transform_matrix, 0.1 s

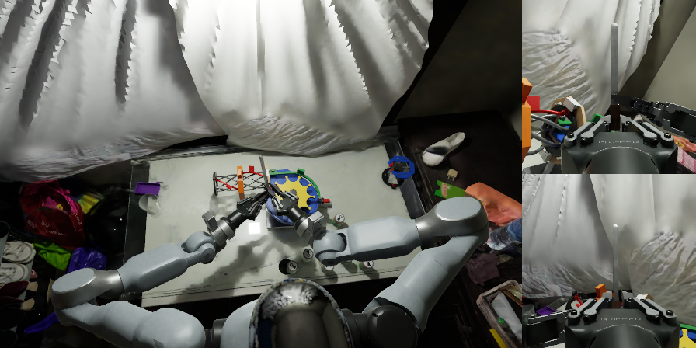R 469 -10 264, 83 54 -15, 52 -84 -16, 15. L 457 -9 236, 61 -80 -1, -70 -53 48, 15. Camera 14 46 1230, 46 -3 -89, -8 -100 0
right matrix: 0.209 0.522 0.827 0.469 -0.053 -0.838 0.543 -0.010 0.976 -0.157 -0.147 0.264; gripper: 0.015
left matrix: 0.382 -0.698 0.606 0.457 0.285 -0.534 -0.796 -0.009 0.879 0.477 -0.005 0.236; gripper: 0.015

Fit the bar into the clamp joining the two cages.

right matrix: 0.208 0.523 0.827 0.453 -0.054 -0.838 0.543 -0.020 0.977 -0.158 -0.146 0.267
left matrix: 0.383 -0.697 0.606 0.457 0.284 -0.535 -0.795 -0.009 0.879 0.477 -0.006 0.236; gripper: 0.000
